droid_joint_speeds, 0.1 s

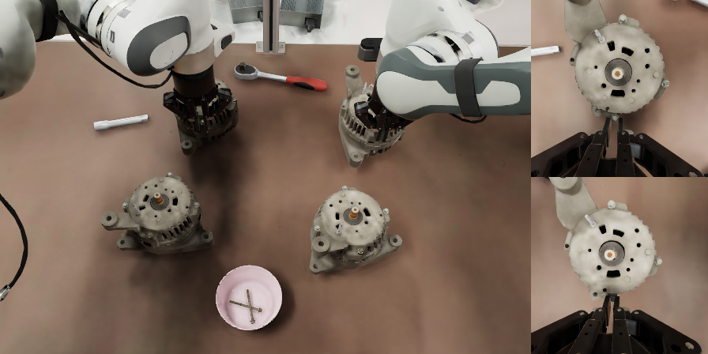R joints 15 34 14 -96 -11 128 32, 602 -220 129, 0 0 -100, 1 -100 0, 8. L joints -16 47 -22 -76 19 119 -48, 625 143 127, -1 0 -100, 11 -99 0, 13. Camera 0 0 911, 53 1 -84, 2 -100 0

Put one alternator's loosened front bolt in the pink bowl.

[-0.15, 0.03, 0.18, 0.04, -0.17, -0.07, -1.11, 1.00, 0.10, -0.01, -0.13, -0.07, 0.12, 0.05, 0.82, 0.86]
